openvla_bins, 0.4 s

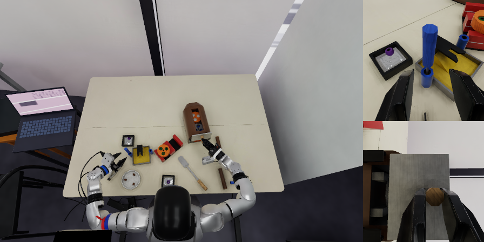R 113 103 980, -71 -62 33, -1 -46 -89, 16. L -312 186 985, 56 -46 69, 79 54 -28, 37. Camera 1069, 0 -43 -90

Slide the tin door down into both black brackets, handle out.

128 128 128 127 127 129 0 128 128 128 128 128 128 116
